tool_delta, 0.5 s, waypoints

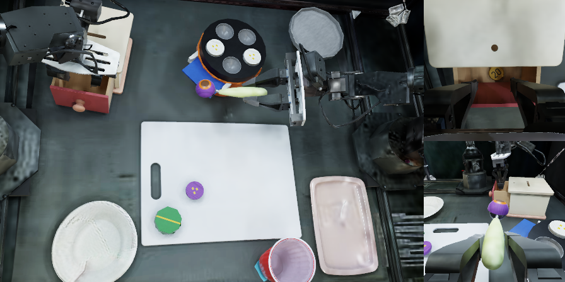R 239 696 350, -96 29 -2, -3 -1 100, 23. L -96 753 370, 2 99 14, 99 0 -12, 42. Camera 854, 22 92 32, 97 -23 0

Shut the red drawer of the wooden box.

R439406525501499502487 L449502486499547500501
